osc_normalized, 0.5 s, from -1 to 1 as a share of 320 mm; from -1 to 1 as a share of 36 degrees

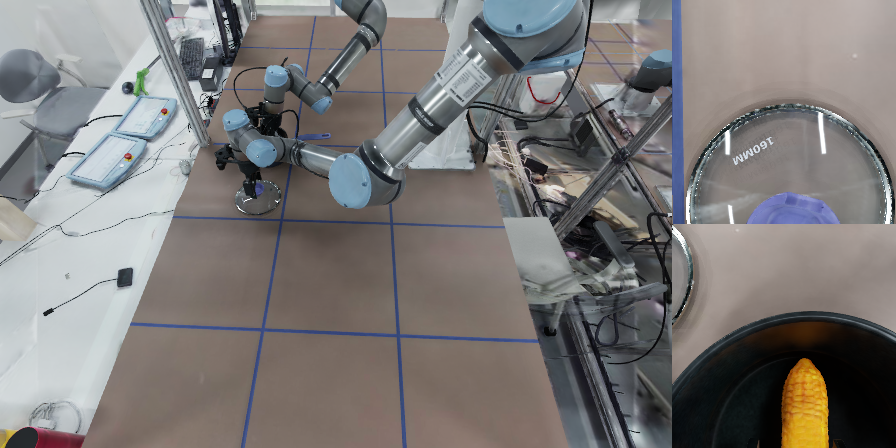R 694 58 44, 22 17 -96, 58 -81 -1, 53. L 703 288 54, -1 0 -100, -2 -100 0, 87. Camera 371 1123 1015, 3 -58 -81, -100 -4 -1

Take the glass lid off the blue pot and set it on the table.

[0.002, -0.004, 0.303, 0.000, -0.002, 0.003, -1.00, 0.001, 0.002, 0.236, 0.000, 0.000, 0.000, -1.00]
